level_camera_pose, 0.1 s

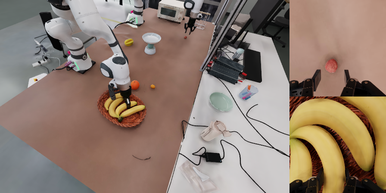R -79 738 449, 5 98 -17, -31 17 93, 43. L 564 695 1471, 0 100 0, 78 0 -62, 50. Camera 768, 5 81 58, 100 -6 0
R480684362505598483469517593043 L641674618500600500578500438050

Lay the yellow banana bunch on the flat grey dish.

R480685362505598483469518593025 L641674618500600500578500437050
